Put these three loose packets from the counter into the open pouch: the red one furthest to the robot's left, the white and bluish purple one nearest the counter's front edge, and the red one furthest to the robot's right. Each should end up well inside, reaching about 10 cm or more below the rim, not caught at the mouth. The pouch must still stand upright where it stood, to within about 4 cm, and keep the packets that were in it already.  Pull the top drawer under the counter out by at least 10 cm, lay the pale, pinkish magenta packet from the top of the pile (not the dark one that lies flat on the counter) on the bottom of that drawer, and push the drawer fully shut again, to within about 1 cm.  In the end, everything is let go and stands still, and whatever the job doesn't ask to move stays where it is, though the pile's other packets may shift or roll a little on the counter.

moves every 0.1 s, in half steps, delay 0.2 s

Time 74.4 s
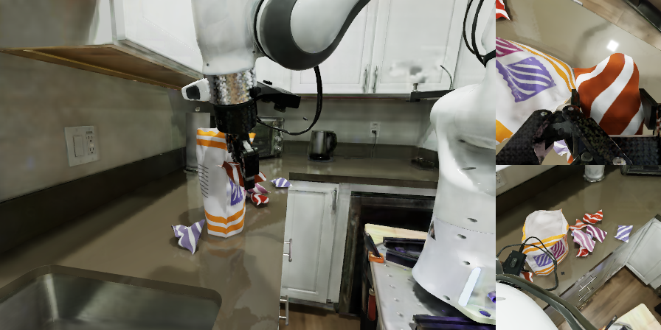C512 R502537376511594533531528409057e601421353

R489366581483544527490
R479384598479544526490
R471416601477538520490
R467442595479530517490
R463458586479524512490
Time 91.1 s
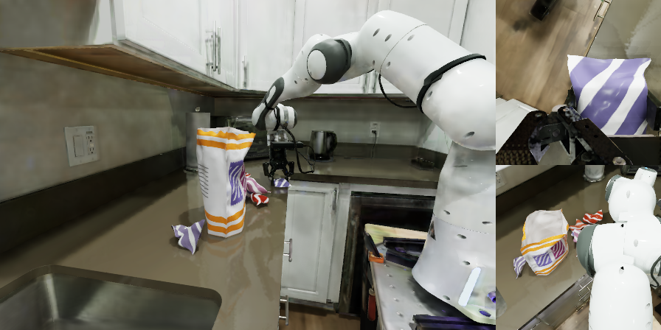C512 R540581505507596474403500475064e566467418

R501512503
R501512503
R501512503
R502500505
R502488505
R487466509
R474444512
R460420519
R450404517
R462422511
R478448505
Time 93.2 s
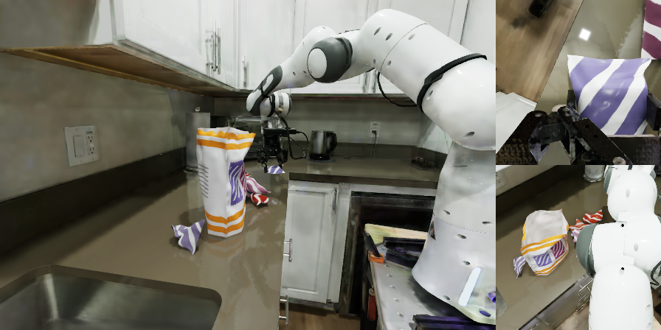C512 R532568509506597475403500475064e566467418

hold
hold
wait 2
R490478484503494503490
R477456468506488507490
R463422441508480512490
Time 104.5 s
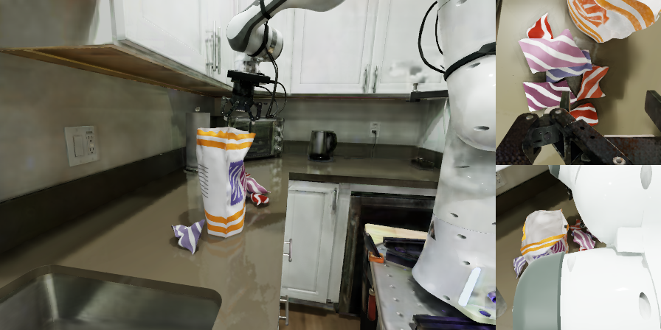C512 R495521467488599488401488497074e577431384

R478568571470548497500
R476572571471548500500
R476574571471548502500
R477554551477532503500
R477556551479532503500
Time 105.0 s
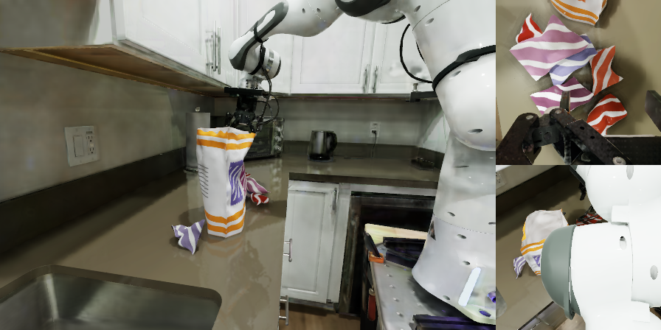C512 R497533479485596478405492531074e570441396

R474558552478534505500
R473546538480528504500
R477556545480530506500
R477564549479532508500
R476554542481526509500
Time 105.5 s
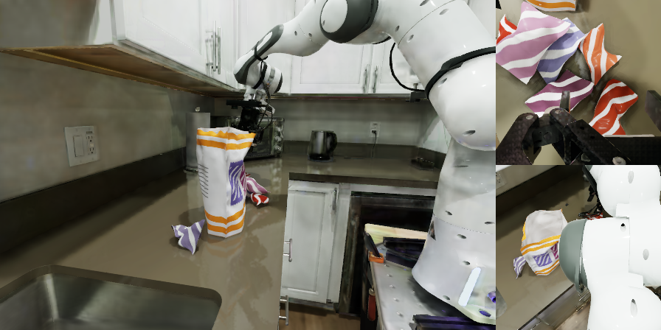C512 R497543489477593472415495553074e568450405

R477558540482526510500
R474554537482524510500
R472550533484522510500
R471546530487520509500
R469536523490514508500
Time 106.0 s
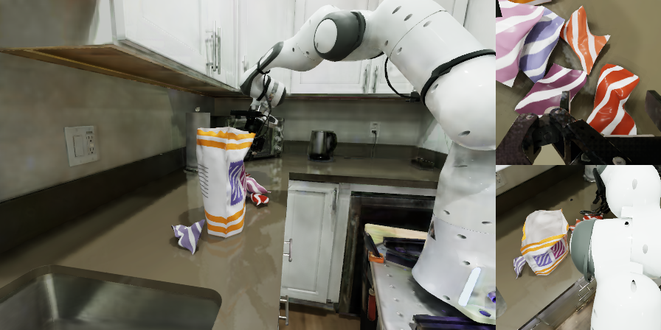C512 R498552496469590469427498568074e567457412

R469530519492512507500
R467528518492510507500
R467526518494510508500
R469528519494510508500
R470528517494510508500
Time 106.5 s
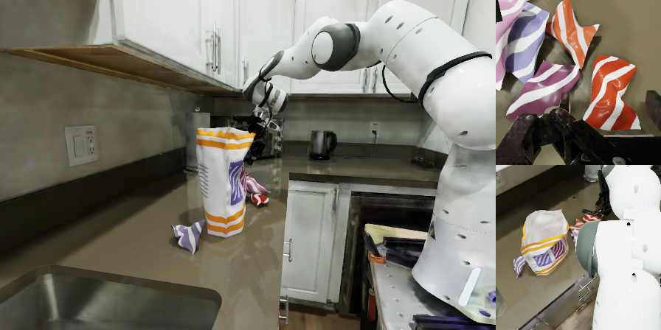C512 R498557500464588468433500575074e568462416

R470528517493508510500
R471526515494508508500
R470522513496504509500
R472516509497502507500
R471512506497502507500
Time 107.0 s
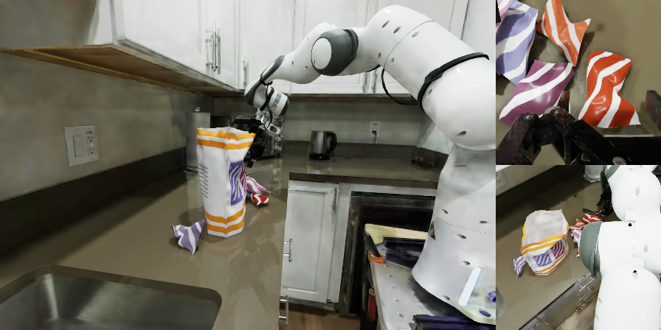C512 R498560502461587468438501578074e568464418

R471510506497502505500
R472512504497500505500
R476512504
R483510503
R493504501
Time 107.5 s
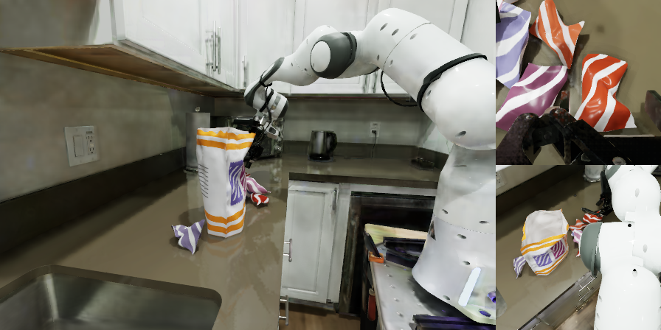C512 R496561502459586468438500579074e568466419

hold
R502494496
R504494495
R504496495
R504498495
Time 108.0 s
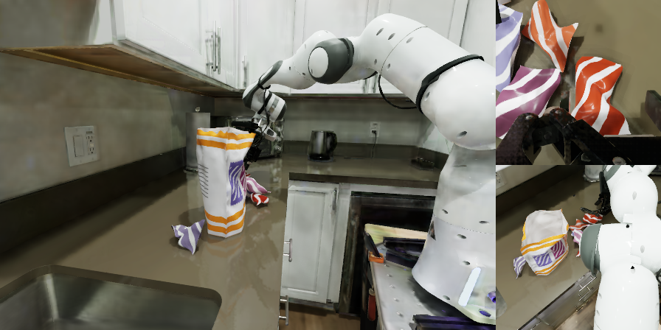C512 R494562503459585468438500579074e567469420

R503498497
R503498497
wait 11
R502502496
R502502496
R494526493
R488550488
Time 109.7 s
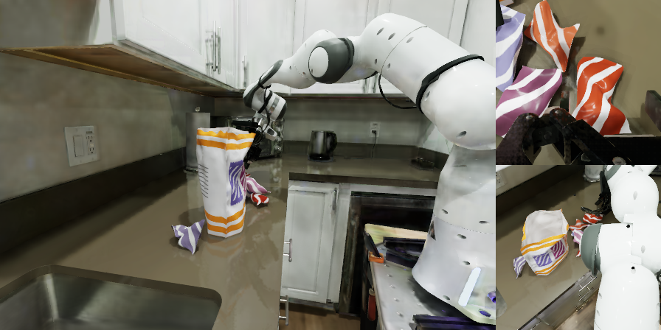C512 R495562503459585467438500578074e567469420

R482570487
R474584490
R473582496
R473576501505498504500
R478562505506498505500
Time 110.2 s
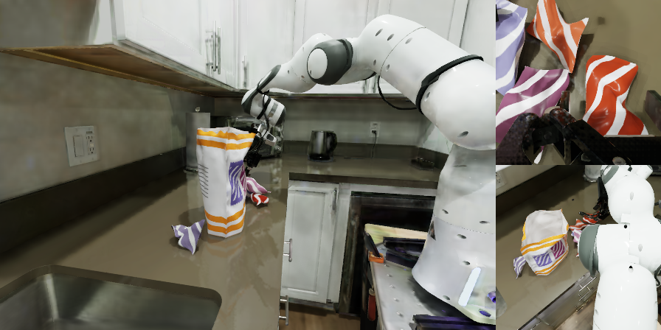C512 R494569500460585465438503579074e566470420

R479550508506498507500
R480542510506498507500
R482538511506498505500
R482530511506498505500
R483522512505498504500
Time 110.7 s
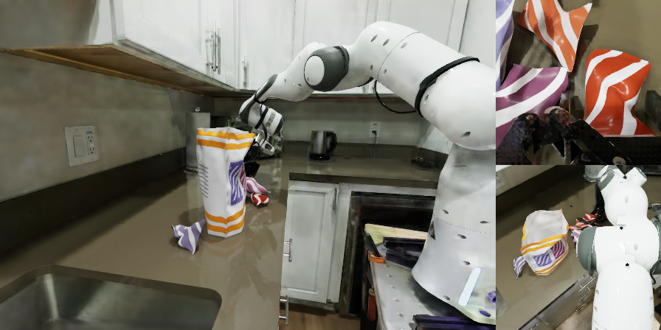C512 R493578498460585465438504579074e564474420

R483518512505498504460
R483516512505498504460
R483516514506498505460
R483516514506498505460
R484516510505498504460
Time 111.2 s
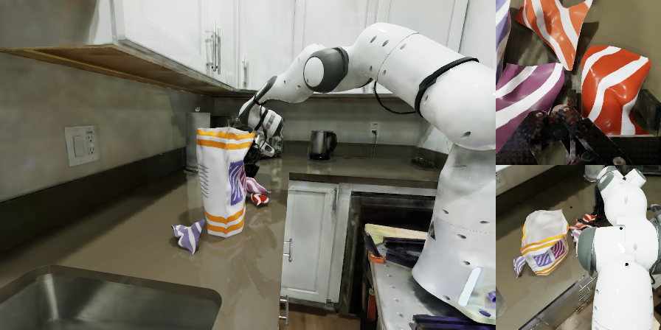C512 R493579498460585465438503579060e564475421

R487516509503498503460
R490516508503500503460
R492514507
R492514507
R494514508
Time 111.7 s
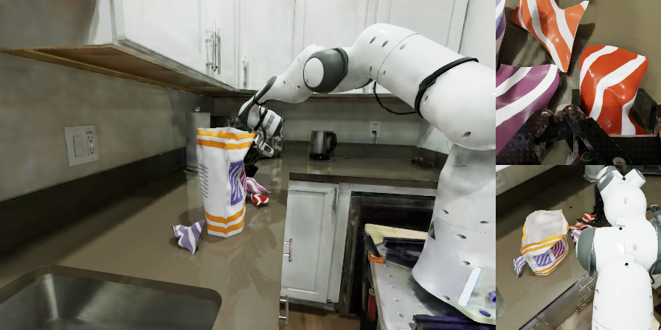C512 R492579499459585466438501578056e564475421

R495514506
R497502507
R496490509
R501468512
R505446513
R512424517
R521408516
R522424510
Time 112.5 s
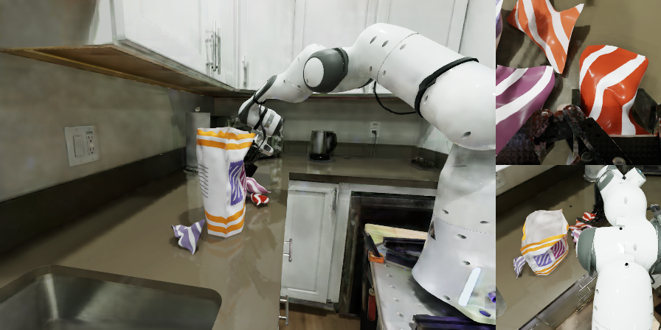C512 R491577500458585468438499578056e564474421

R523446502
R520470496495500496490
R519484493494500493490
R517488492494500493490
R518488495496500494490
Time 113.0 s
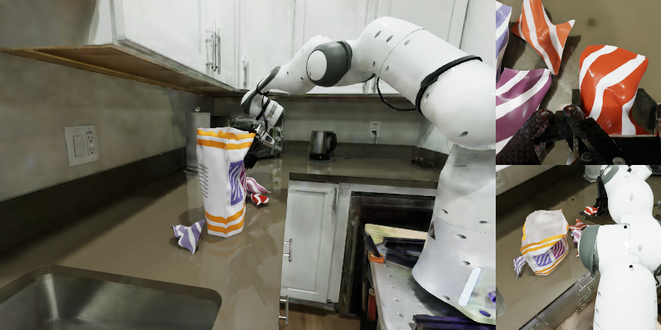C512 R491568502456584469438497578056e566471420

R514488498498500495490
R511488501
R506490501
R503494499
hold
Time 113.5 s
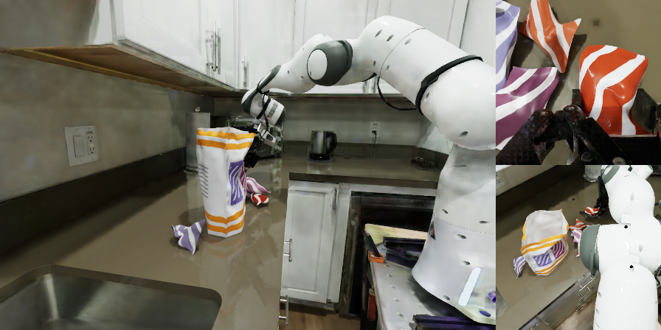C512 R493567502458585467438500578056e566470420

hold
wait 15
R500484491503490499490
R502466481506480496490
R504438467510466493490
R504412458512456492490
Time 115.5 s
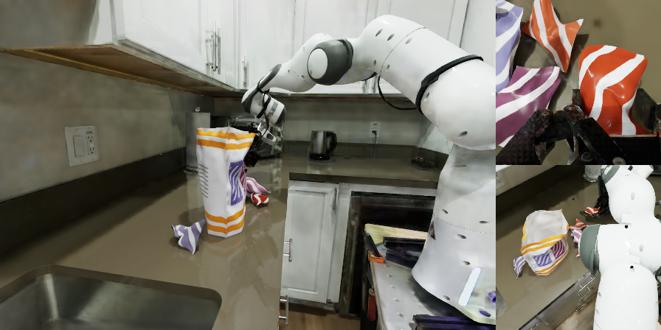C512 R494567501460585467436500577056e566469419

R507396452514450493490
R509392451516448494490
R512396450518448495490
R517402448518446495490
R519406445518446495490
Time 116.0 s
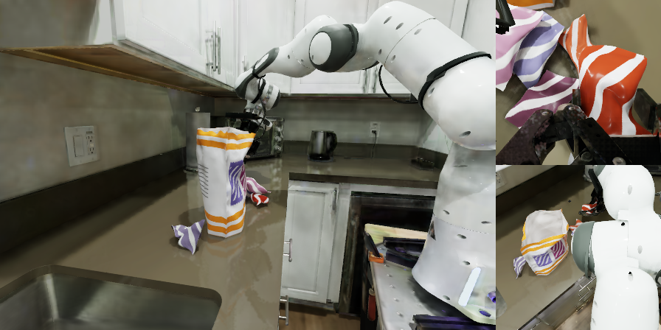C512 R493552493473589464418498557056e565462414

R520408443517446497490
R520410441517446497490
R520412441516446499490
R519414440515446500490
R519416440515446500490
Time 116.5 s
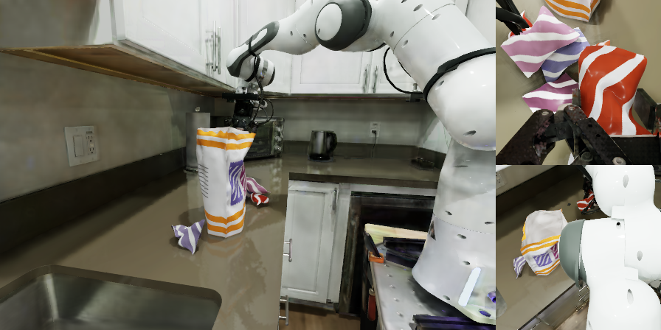C512 R494535484487594468404496526055e566452406

R518418438516446503490
R516420437516446503490
R511426433515446505490
R509430434515446505490
R506434434515444507490
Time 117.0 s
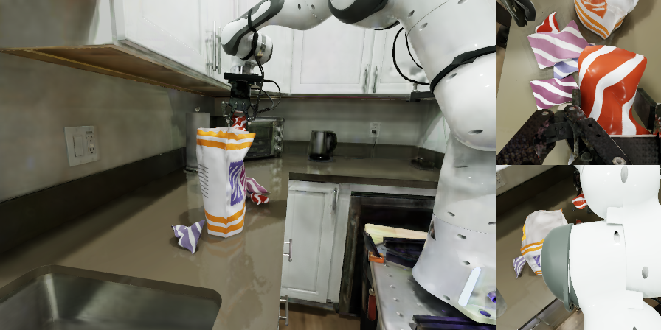C512 R494519475496597476400494492055e569442396

R505436436515444507490
R501444436516444508490
R497452435517446510490
R493460433517446510490
R492466432517446510490
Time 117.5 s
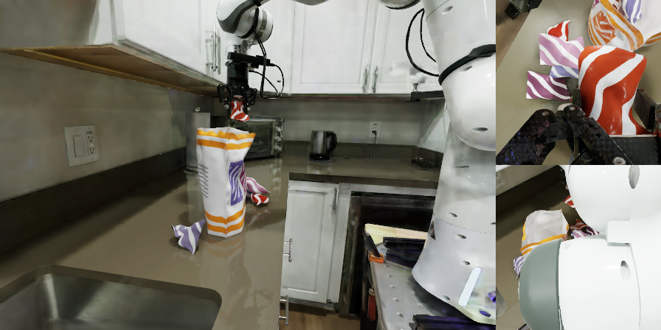C512 R494507463501599484409494459055e574434386

R490472431516444512490
R488476431516444512490
R485484427516444514490
R483490426516446514490
R481498425516446514490
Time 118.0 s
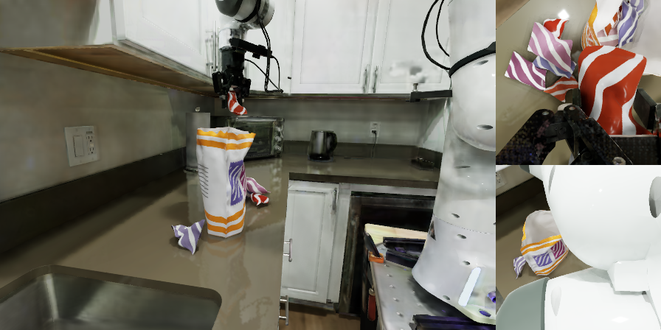C512 R490501450499600493428494430055e581428376

R480502425516446514490
R480508429515448516490
R479514431515450516490
R482524439512454517490
R486532445510458516490
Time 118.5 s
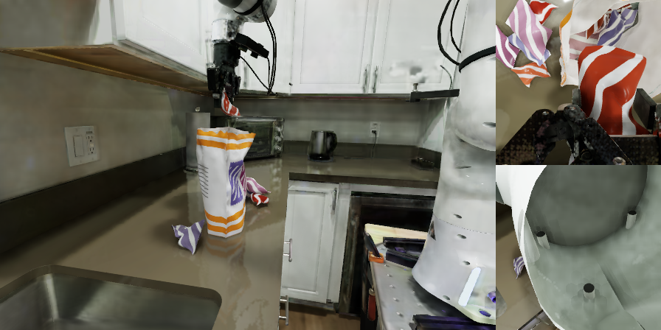C512 R484502435493600499455496411055e587424368

R495552463508470512490
R502570477505482509490
R508580488503490508490
R507582494501494507490
R506578496501496507490
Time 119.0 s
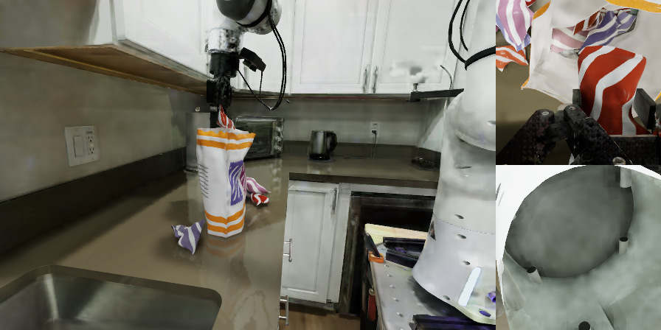C512 R482512426488599502474499403055e591423364

R502574496500496509490
R496572498500498509490
R495570497498498508490
R493566497498498508490
R492562498498498508490
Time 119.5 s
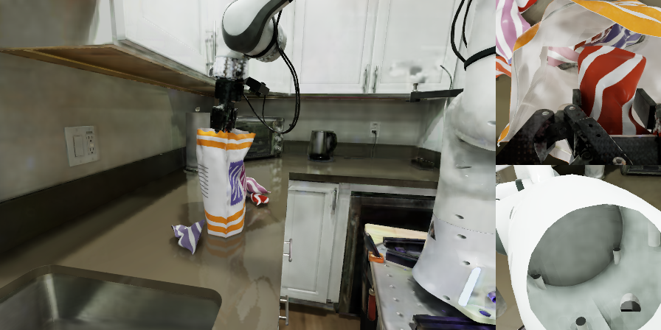C512 R485528425487599503475500403055e590423365

R492558498497498505490
R491554500497498505490
R488536501499498506490
R487530500498500508490
R487524500498500508490
